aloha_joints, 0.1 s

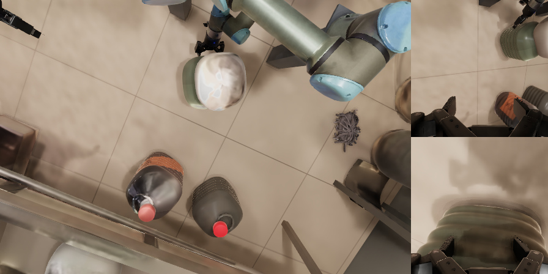R joints 163 19 88 -180 -59 219, -178 67 111, -58 -10 -81, 44 -88 -20, 87. L joints 206 -59 114 -129 -71 -65, -402 621 637, -18 -41 -89, 1 -91 42, 87. Camera -314 85 1531, -18 -14 -97, 43 -90 5
[3.591, -1.022, 1.995, -2.243, -1.231, -1.127, 0.99, 2.847, 0.335, 1.539, -3.139, -1.022, 3.822, 1.00]

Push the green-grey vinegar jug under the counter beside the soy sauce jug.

[3.591, -1.022, 1.995, -2.243, -1.231, -1.127, 0.99, 2.837, 0.339, 1.534, -3.128, -1.024, 3.811, 1.00]
